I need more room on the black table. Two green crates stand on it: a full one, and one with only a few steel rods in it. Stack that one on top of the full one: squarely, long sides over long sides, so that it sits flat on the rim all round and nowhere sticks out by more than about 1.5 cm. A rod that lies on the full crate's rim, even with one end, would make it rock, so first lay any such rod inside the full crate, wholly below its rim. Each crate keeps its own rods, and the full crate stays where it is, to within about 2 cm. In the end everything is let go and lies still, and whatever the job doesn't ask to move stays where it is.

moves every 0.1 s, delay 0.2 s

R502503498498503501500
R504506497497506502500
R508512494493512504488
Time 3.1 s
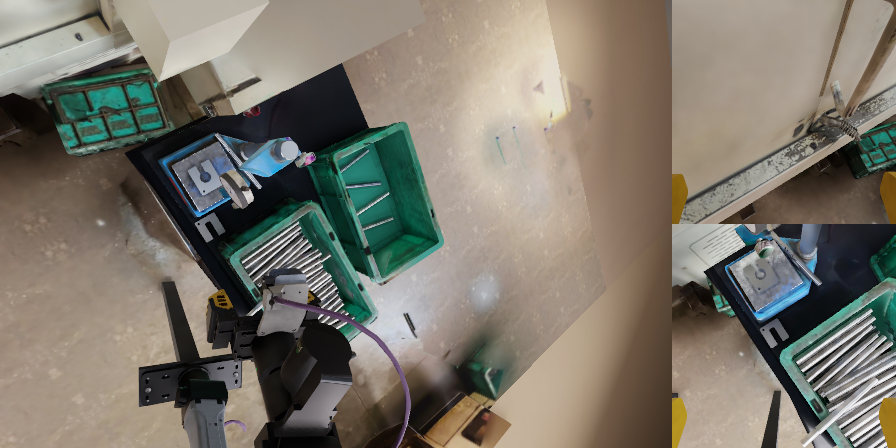C617 R540638204502587549600501494093 L358640217503554584600500497093

R511518491490517506488
R515523487487521507484
R516526483485524508491
R516526480484525509487
R515526479484525509491
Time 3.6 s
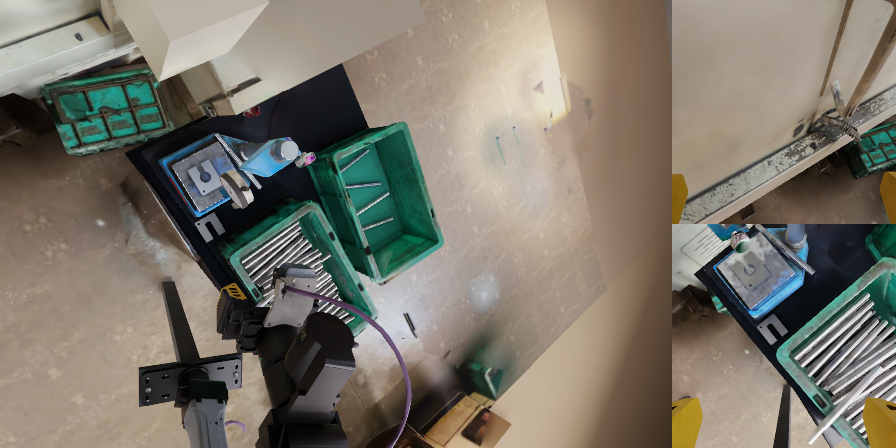C617 R543641203504589545598506480075 L358640217503554584600500497093

R515526479483525509486
R514526478483525509491
R513527478483525509487
R513528476482525509491
R513530476482524509488
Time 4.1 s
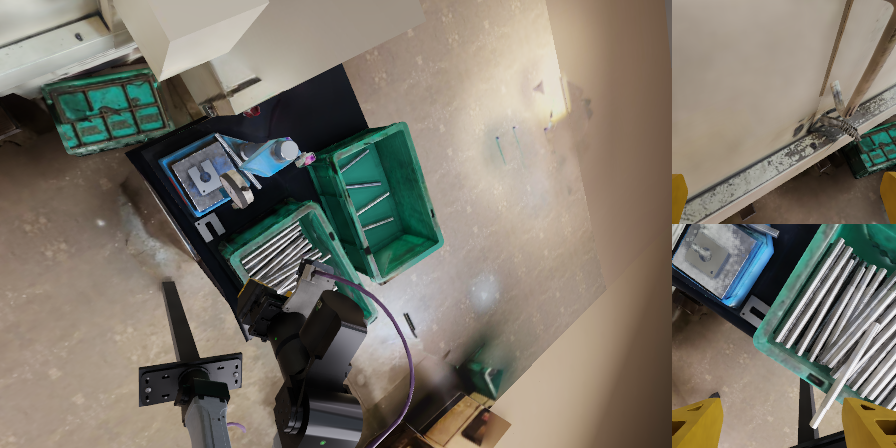C617 R549649199505595531588511453054 L358640217503554584600500497093

R513532475481524509492
R511532476482522509490
R509528477483519508494
R506524479485516507500
R502516482488511505500
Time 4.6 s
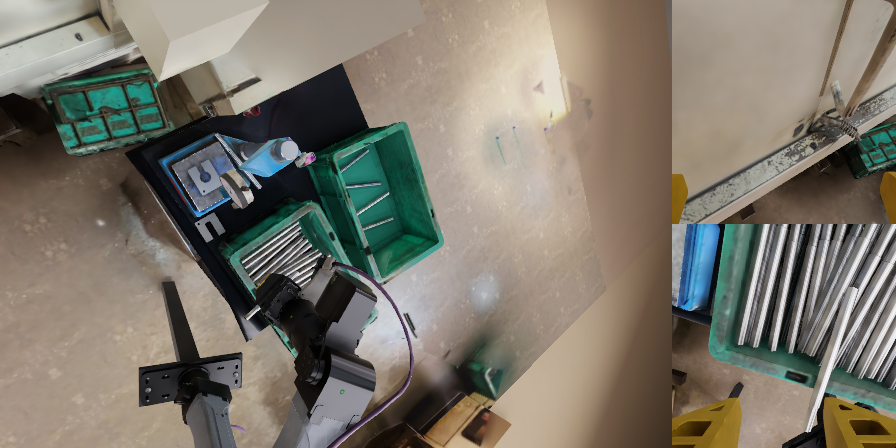C617 R554660195501599516571511430036 L358640217503554584600500497093

R501514482489509504500
R501512483490508504500
R502513483489508504500
R502514484489508504500
R501512485490507504500
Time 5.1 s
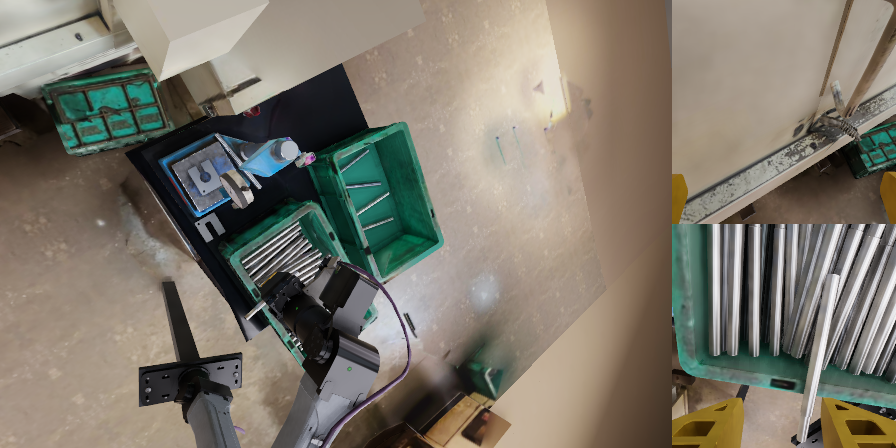C617 R556665192498600509562509422035 L358640217503554584600500497093

R501512485491507503494
R501511485491507503494
R501510486491506503500
R501508488492505503500
R500506489493504502500
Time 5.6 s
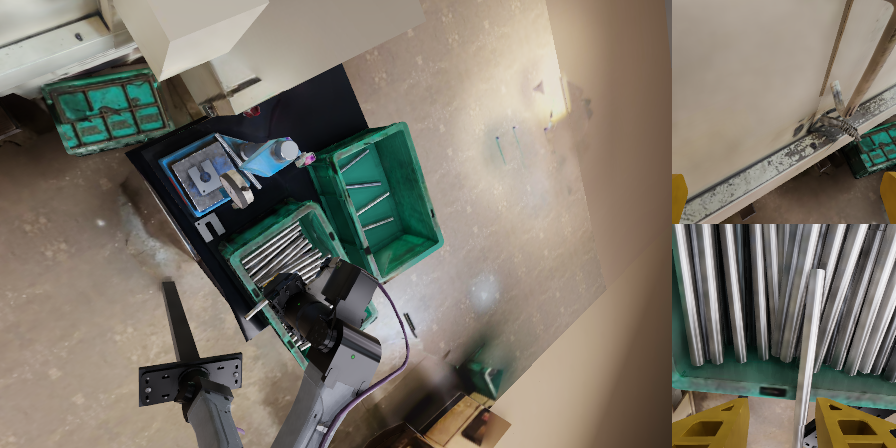C617 R557668191495600505557507418029 L358640217503554584600500497093

R499505489494503502500
R499504489494502502500
R499504489494502502500
R499504489494502502500
R499504489494502502500
R499504489494502502500
R498504489494502502500
R498503490494502501500
R497502491495501501500
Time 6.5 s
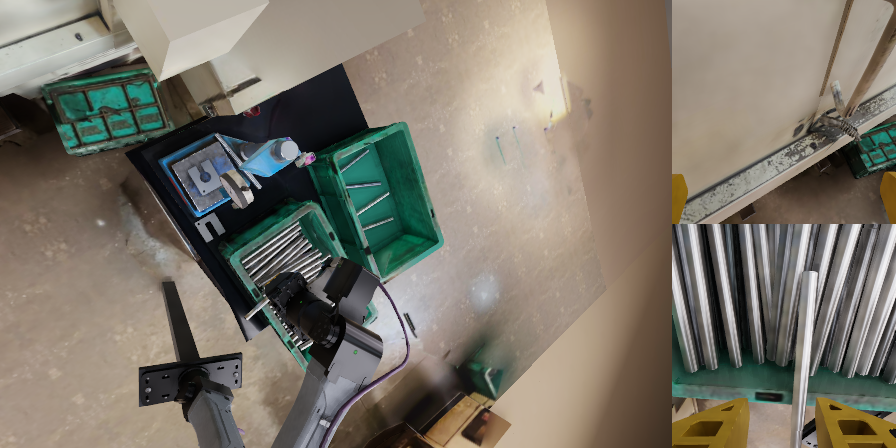C617 R558669190494600503555506417029 L358640217503554584600500497093

R497501492495501502500
R496501492496501502500
R496501492496501502500
R496500492496501502500
R496500492496501502500
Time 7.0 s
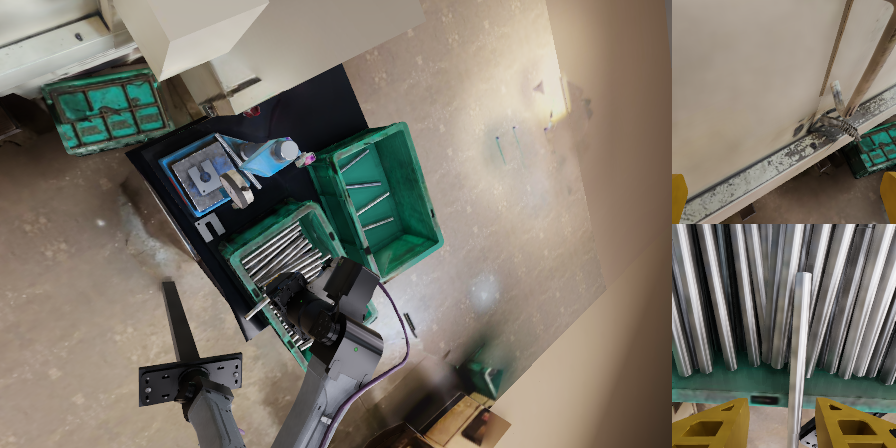C617 R558670190495600502555505416029 L358640217503554584600500497093

R496501492496501502500
R496500492496501502500
R496500492496501502500
R496500492496501502500
R495510487494502503500
R494520483492504504500
R494525483493504504500
R497522490496503502500
R501516498
R503511503502502498500
R504506504503501498471
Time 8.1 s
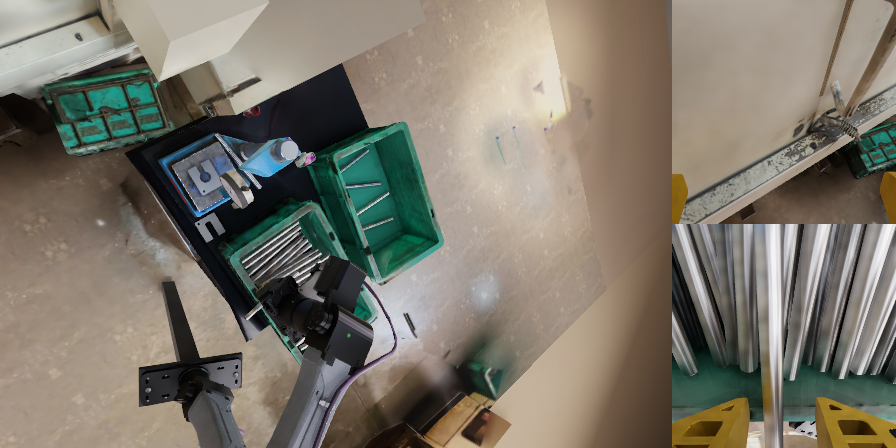C617 R555678184488599493552500415029 L358640217503554584600500497093

R503503502502501498471
R502500501502501498489
R501500499501501499491
R501500499501501499491
R501500499501501499491
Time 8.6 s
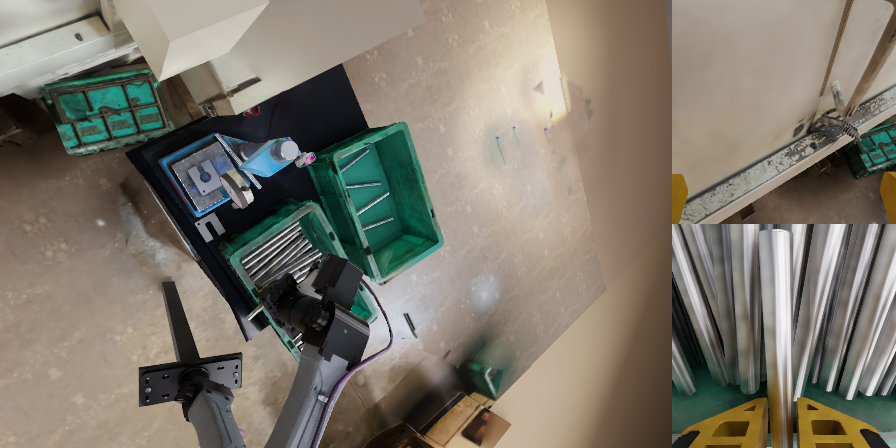C617 R556680185489599494552501414010 L358640217503554584600500497093

R501492499
R501484499
R505476511502501497491
R509469522503501496491
R512476533503500495491
R510488532502500497491
R506496527500500498491
R504496519
R504494518502500497491
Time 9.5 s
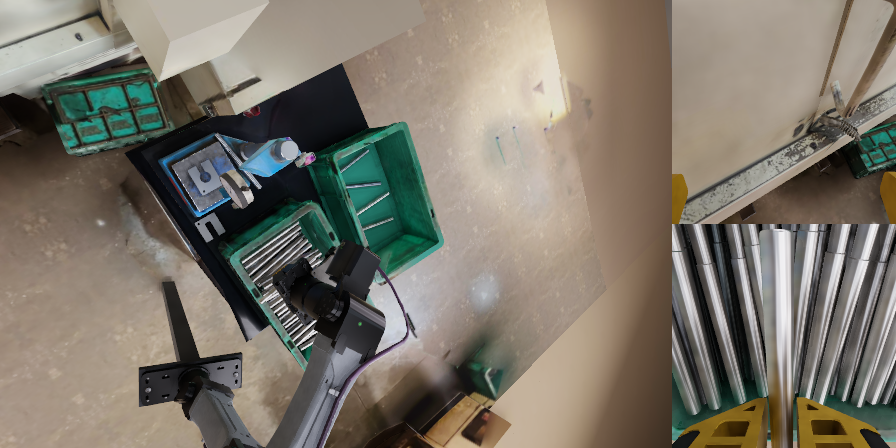C617 R561674195494600499550502414010 L358640217503554584600500497093

R504493518503499496491
R505493519503499496491
R506494520503499496491
R506495519503499497491
R504494515503499497491
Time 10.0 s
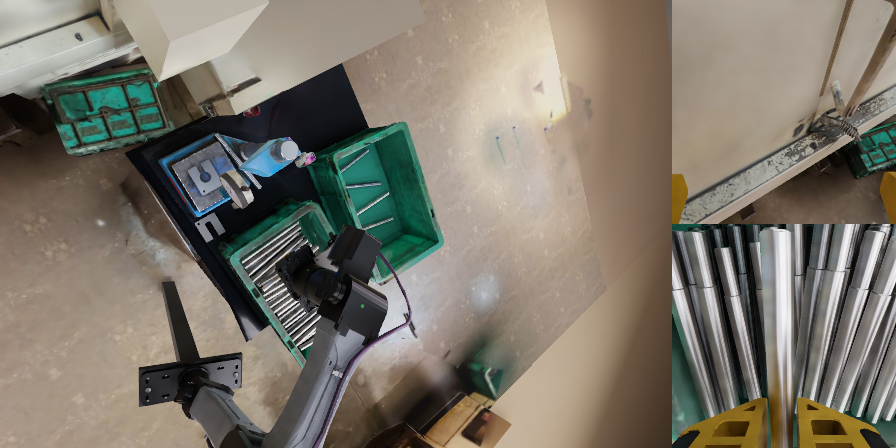C617 R563675199495600499550502413010 L358640217503554584600500497093

R504494515503499497491
R504494516504499496491
R504494518504499496491
R504495517504499497491
R504494516504499497491
